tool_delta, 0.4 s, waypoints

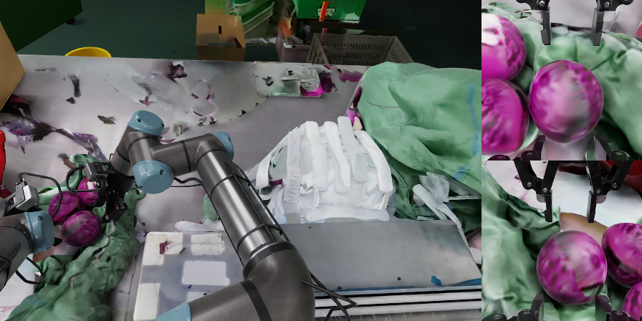R -310 798 451, -46 85 -28, -52 0 85, 52. L -418 808 389, 34 92 21, 52 0 -85, 51. Camera 902, 6 77 63, 100 -8 0

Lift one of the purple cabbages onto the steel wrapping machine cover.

R470504543498499504499 L481494534498501504501
